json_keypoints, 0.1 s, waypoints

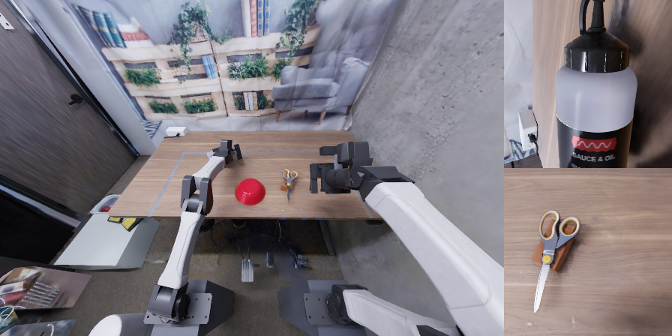R 327 -249 188, 64 0 -77, 0 -100 0, 74. L 690 253 44, 78 33 -52, -48 -22 -85, 50. Camera 19 8 642, 68 1 -73, 0 -100 -2
{"right": {"points": [250.2, -248.9, 280.5, 326.9, -202.1, 188.1, 327.0, -296.1, 188.3]}, "left": {"points": [596.0, 212.6, 106.9, 673.5, 245.2, 14.2, 706.8, 260.4, 74.1]}}

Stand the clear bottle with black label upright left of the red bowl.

{"right": {"points": [250.3, -248.1, 280.4, 326.8, -202.1, 187.4, 326.8, -296.1, 188.5]}, "left": {"points": [586.4, 212.0, 137.6, 673.3, 249.5, 62.4, 687.1, 255.7, 86.9]}}
